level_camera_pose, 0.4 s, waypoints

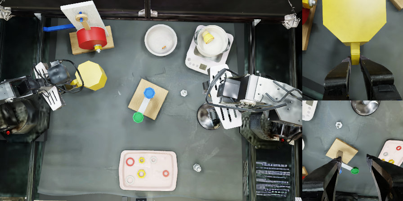R 169 597 51, -4 100 0, 20 1 -98, 42. L -273 745 122, 47 85 23, 45 0 -90, 13. Camera 860, 1 100 9, 100 -1 0
R542649263496600500520501402042 L432686280547585523545500410013

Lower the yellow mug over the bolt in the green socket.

L432686280547585524544502410000
